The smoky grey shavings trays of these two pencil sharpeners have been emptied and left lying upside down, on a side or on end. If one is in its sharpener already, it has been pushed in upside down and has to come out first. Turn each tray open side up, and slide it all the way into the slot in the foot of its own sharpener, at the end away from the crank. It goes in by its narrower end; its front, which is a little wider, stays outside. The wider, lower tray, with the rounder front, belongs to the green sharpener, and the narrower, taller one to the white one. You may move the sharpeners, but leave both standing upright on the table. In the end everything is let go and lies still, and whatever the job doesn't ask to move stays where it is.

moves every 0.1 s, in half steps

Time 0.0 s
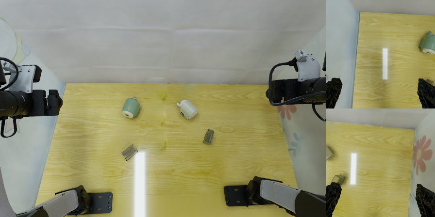C566 R591634322498590544600499505094 L413632312496589545600501505094

R476514506497492500473 L522516511494504500487
R451530510493484499473 L545534521490510499487
R433542515490478499486 L563550532486512498493
R449532516496486499500 L547544526487506499500
R455532521497488497500 L543542527489504501500
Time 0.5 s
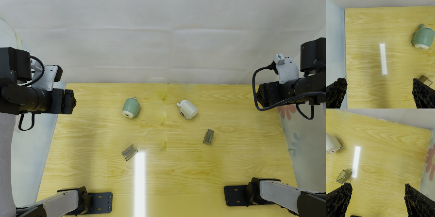C566 R581640322492592538598501518067 L423639315501592539600501496082

R452534521497488497500 L547542528490504502500
R438540525496482496500 L559550533486508501500
R453534523496488496500 L546544527489504501500
R453534523496488496500 L543544527489504501500
R450534523496488496500 L548544527487504502500
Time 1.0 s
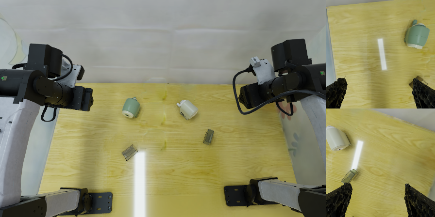C566 R570647325489594533595501530067 L433647321503595532599500490082

R436542524496482496500 L560552532485508502500
R450536520496488496500 L547542526487506502500
R450536520496486496500 L546538527490506502500
R446536522497486495500 L548536527492506503500
R435544522494480495500 L561544533489510503500
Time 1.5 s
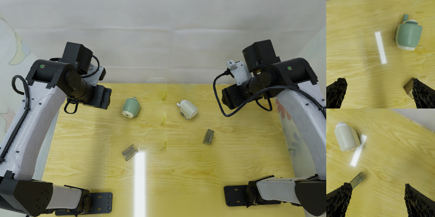C566 R558654327487596526591501542067 L444657325504598521598500482082

R452534518496486496500 L546530527493506502500
R452534518497486495500 L546526530493506502500
R445534520498484496500 L549526530493506502500
R436538521497480495500 L556532534492508503500
R431542524497480495500 L557544529488510505500
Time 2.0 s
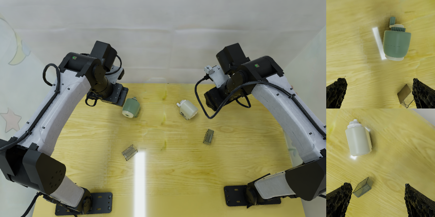C566 R546663329487597518585501553067 L455665331504599514597500475082

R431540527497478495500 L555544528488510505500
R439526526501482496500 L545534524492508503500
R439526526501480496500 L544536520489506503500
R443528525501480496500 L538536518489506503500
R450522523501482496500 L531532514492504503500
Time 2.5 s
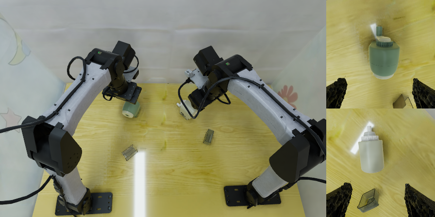C566 R534672332488598513579502562067 L464674337502600508595500469082

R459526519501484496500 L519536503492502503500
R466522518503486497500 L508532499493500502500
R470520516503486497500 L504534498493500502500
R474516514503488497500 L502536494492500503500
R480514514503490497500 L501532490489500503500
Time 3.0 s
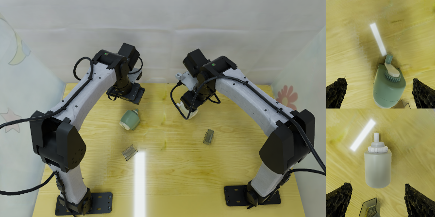C566 R529677333489599510575502566067 L466678338502600507595500468082

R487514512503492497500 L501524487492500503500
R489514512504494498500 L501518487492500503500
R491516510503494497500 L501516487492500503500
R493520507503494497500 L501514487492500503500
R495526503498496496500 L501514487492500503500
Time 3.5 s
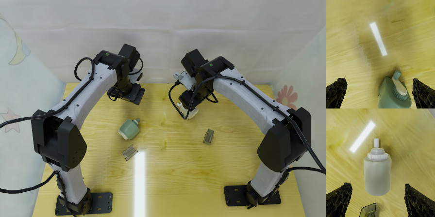C566 R528678335487598512574501567067 L466679339502600507595500468082

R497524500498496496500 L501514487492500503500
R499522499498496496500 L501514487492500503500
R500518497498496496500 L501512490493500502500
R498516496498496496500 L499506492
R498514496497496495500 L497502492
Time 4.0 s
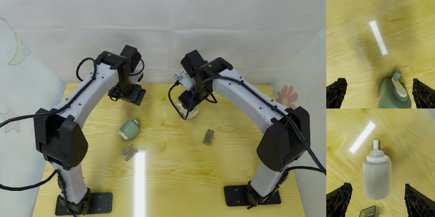C566 R527680336487598512574501567067 L466680338502600506595500468082

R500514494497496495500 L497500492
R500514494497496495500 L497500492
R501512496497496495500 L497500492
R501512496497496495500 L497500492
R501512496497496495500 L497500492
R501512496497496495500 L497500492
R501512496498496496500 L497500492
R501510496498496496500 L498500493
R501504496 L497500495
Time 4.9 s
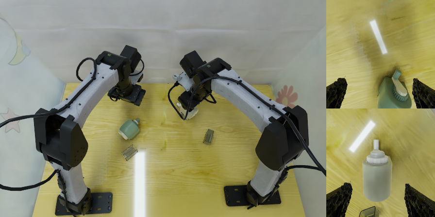C566 R527681336488599511574501568067 L466680338501600505595500468082

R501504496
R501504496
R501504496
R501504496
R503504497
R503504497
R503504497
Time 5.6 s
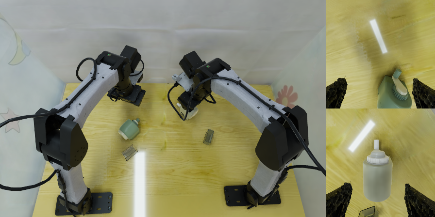C566 R527681335489599512573500568067 L466680337501600504595500468082

R503504497
R503504497
R503504497 L500492470501512501500
R503504497 L499486443503526500500
R503504497 L502476438504530498500
R503502497 L511452443514538494500
R503502497 L512446447519542490500
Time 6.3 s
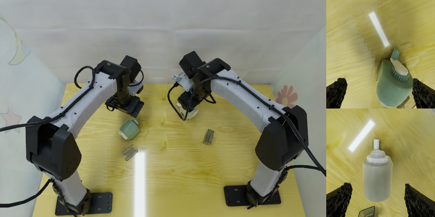C566 R527681335489599512573500569067 L464681325499600499590501457082

R503502497 L510456450515540492500
L512468457515538492500
R503502497 L514476467512534492500
R503502497 L512484465509532492500
L514482475511528491500
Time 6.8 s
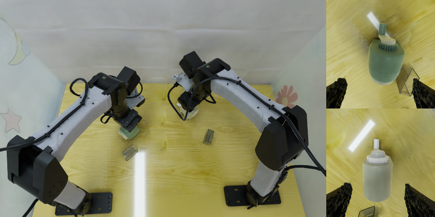C566 R527681335489599511573500569067 L464678314499600500581501441082

L515482486514522491500
L515488498512516489500
L517494507511512491500
L516500512511510491500
L516504512509508492500
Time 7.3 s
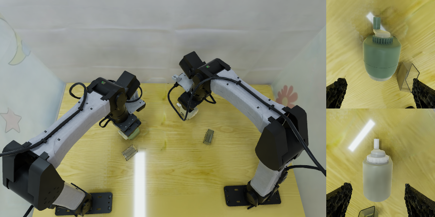C566 R527681335489599511573500569067 L464679311499600500578501437082

L516508512509508492500
L518508513509508492500
L518502513509508492500
L518498513509508492500
L518494513509508492500
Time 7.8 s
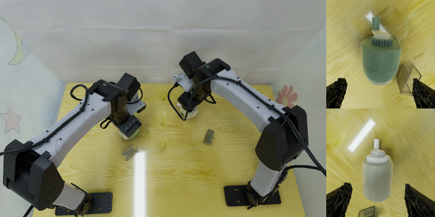C566 R527681335489599511573500569067 L464681311499600500578501437082

L516494512508508494500
L515494510508508494500
L515494510508508494500
L513494512508506494500
L513494512508506494500
L513494512508506494500
L513494512508506494500
L513496512508506494500
L513494509508506494500
L510496506505506494500
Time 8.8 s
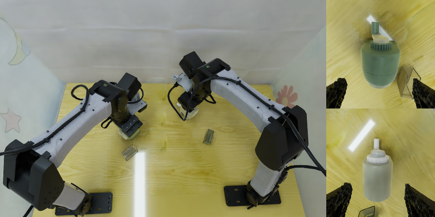C566 R527681335489599511573500569067 L465681312500600502576501436082

L507494504504504496500
L507494504504504496500
L506494502
L506494502
L506494502
L506494502
L506494502
L506494502
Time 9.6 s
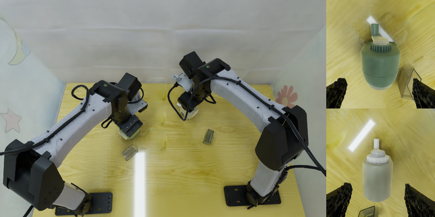C566 R527681335489599511573500569067 L465681312501600503576501435082

L504494501
L503494500
L503494500
hold
hold
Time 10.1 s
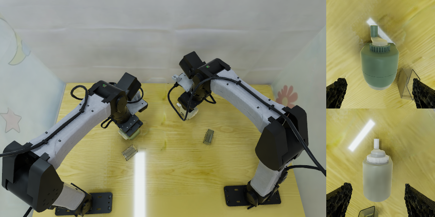C566 R527681335489599511573500569067 L466680313502600504575501434082

hold
R494526500 L501524501499498501500
R492550501499502499500 L501548501496498504500
R489564503498502496500 L501564501493498505500
R482562511 L502570504493496505500
R481546515504504501500 L502564507495496506500
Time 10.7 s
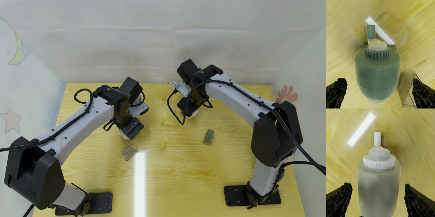C566 R528691333493600507572501569067 L466687312501600502575500434082

R483532517507506504500 L502556507495496506500
R484518518507506504500 L501540508496496504500
R485512514506506505500 L499534507496496504500
R487508512504504504500 L496528502495496506500
R488506508 L494524500495496506500
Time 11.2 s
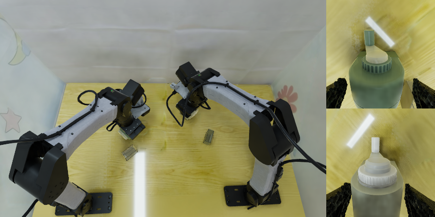C566 R527695335492599508573500569067 L467691313502600502575500433082

R489504506 L493522499495496506500
R490502505 L493522499495496506500
R490502505503504503460 L494522498495496506460
R490502505503504503460 L493522496495496506460
R490502505503504503460 L493522496495496506460
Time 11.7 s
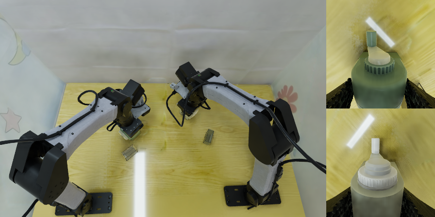C566 R527695335492599508573500569049 L467691313502600502575500433062

R490500505503504503460 L493522496493496507460
R490500505503504503460 L493520496495496506460
R490502505 L493520496495496506460
R490480505503498503490 L493498496495490506490
R489458506503492503490 L494476498493484507490
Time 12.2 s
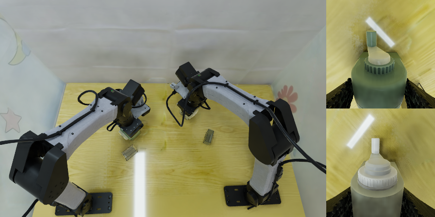C566 R527695335492599508573500568049 L467691313502600502575500434062

R485454505503478503490 L494470500495468506490
R481450507503464503490 L497468503495454506490
R483462501501454501490 L497478503493444505490
R485472492497448500490 L497484500492438506490
R487480491496446499490 L499490501492436506490
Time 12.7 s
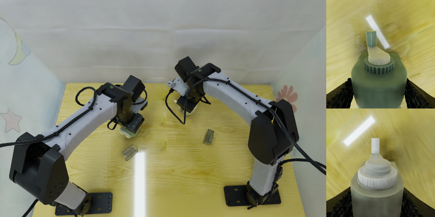C566 R525690337491599510558497581049 L468686314502600503589500454062

R484480491494444500490 L499494501492434506490
R480478490495444503490 L499498501492434506490
R478478489495442506490 L499498504492434506490
R479488487495448506490 L500496506493434505490
R479500487495454506490 L500496506493434505490
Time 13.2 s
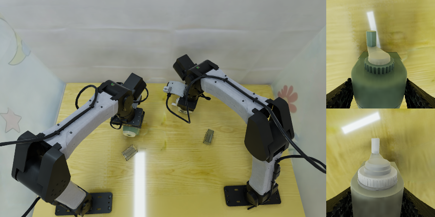C566 R524690337490599507531497595049 L469685315502600502599498488062

R484498488495468506490 L500498506493434505490
R484494488493478507490 L502500504492434506490
R484488491495486509490 L502500504492434506490
R484486491495492509490 L502500504492434506490
R484486491495494506490 L499500504492434506490
